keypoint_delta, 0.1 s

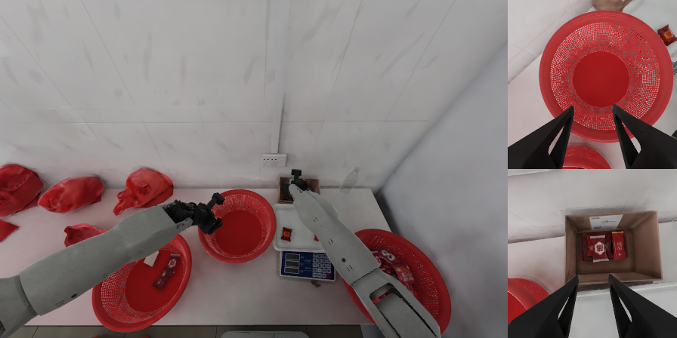R 184 768 515, 8 86 50, 99 -1 -14, 47. L -156 722 359, 35 87 35, 71 0 -71, 61. Base. Camera 912, 0 75 66, 100 0 0

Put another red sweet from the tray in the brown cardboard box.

R495501471500500502509499499 L500500500503500497497500504
